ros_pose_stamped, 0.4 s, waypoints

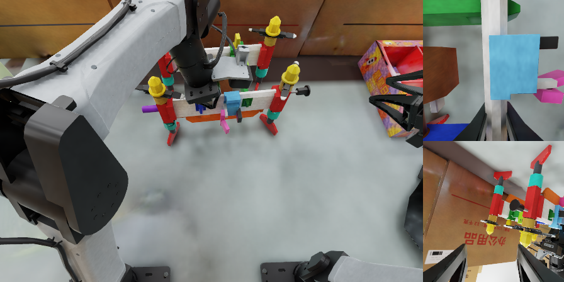R 325 -329 238, 70 48 -53, -65 73 -21, 49. L 376 -1 152, 2 -27 -96, -100 -8 1, 16. Camera 80 6 553, 43 -1 -90, -3 -100 0
right_pose: {position: {x: 0.3245, y: -0.3295, z: 0.2379}, orientation: {x: -0.357, y: 0.797, z: 0.086, w: 0.479}}
right_gripper: {position: 0.0492}
left_pose: {position: {x: 0.3757, y: -0.0012, z: 0.1520}, orientation: {x: 0.730, y: -0.671, z: 0.097, w: 0.093}}
left_gripper: {position: 0.0159}

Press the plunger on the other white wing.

right_pose: {position: {x: 0.3246, y: -0.3294, z: 0.2381}, orientation: {x: -0.358, y: 0.797, z: 0.086, w: 0.479}}
right_gripper: {position: 0.0504}
left_pose: {position: {x: 0.3784, y: -0.0020, z: 0.1521}, orientation: {x: 0.729, y: -0.671, z: 0.100, w: 0.088}}
left_gripper: {position: 0.0345}
